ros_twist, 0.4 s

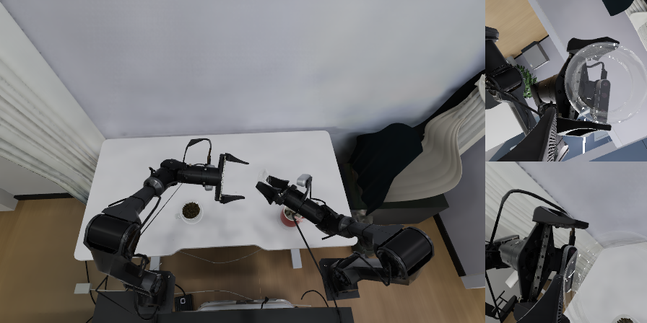R 259 -70 393, 62 79 3, 56 -42 -71, 90. L 265 4 410, -3 -97 -26, 86 -16 49, 99. Camera -108 31 1160, 50 -3 -86, -6 -100 1

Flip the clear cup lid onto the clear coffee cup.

right_twist: {linear: {x: 0.000, y: 0.000, z: 0.000}, angular: {x: 0.00, y: 0.00, z: 0.00}}
right_gripper: {position: 0.078}
left_twist: {linear: {x: -0.004, y: -0.061, z: -0.020}, angular: {x: 0.00, y: 0.00, z: 0.00}}
left_gripper: {position: 0.099}
